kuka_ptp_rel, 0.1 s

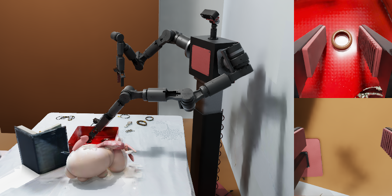R joints -70 60 126 -112 44 143 15, 443 -447 136, 1 -3 -100, -1 -100 3, 86. L joints 22 82 -58 -32 -53 47 10, 792 147 24, 49 -41 -77, -65 -76 -1, 40. Camera 1024 1738 847, -32 -88 -34, -94 34 0

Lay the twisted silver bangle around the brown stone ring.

L: PTP_REL {A1 1.01, A2 -1.92, A3 -0.05, A4 -4.96, A5 0.76, A6 2.26, A7 -2.25}
L: GRIP(41.5)
